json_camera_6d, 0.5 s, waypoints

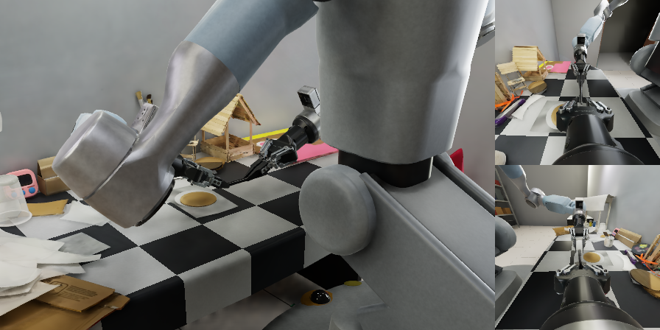R 2 26 1194, -71 58 -41, -63 -27 73, 7. L -54 38 1149, 66 28 69, 64 27 -72, 27. Camera 484, 1 -94 -34
{"right": {"position": [0.002, 0.026, 1.194], "rotation": [-0.312, -0.772, -0.554, -0.634, -0.265, 0.726], "gripper": 0.007}, "left": {"position": [-0.054, 0.038, 1.149], "rotation": [0.391, -0.920, 0.002, 0.637, 0.269, -0.723], "gripper": 0.027}}

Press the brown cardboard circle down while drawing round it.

{"right": {"position": [0.038, 0.026, 1.228], "rotation": [-0.316, -0.769, -0.555, -0.631, -0.266, 0.728], "gripper": 0.000}, "left": {"position": [-0.092, 0.018, 1.108], "rotation": [0.396, -0.918, 0.004, 0.637, 0.271, -0.722], "gripper": 0.103}}
